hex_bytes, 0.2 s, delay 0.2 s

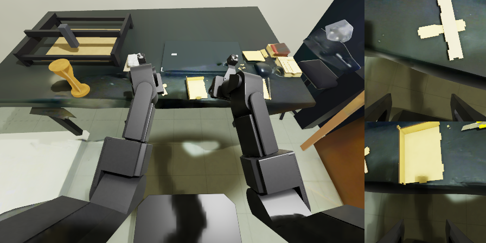R 126 421 386, -28 78 56, 95 30 5, 40. L -129 442 408, -11 88 47, 97 -1 23, 59. Base. Camera 546, 0 86 52, 100 0 0

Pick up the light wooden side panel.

8008008008008008009918008008008008008006778847FA800
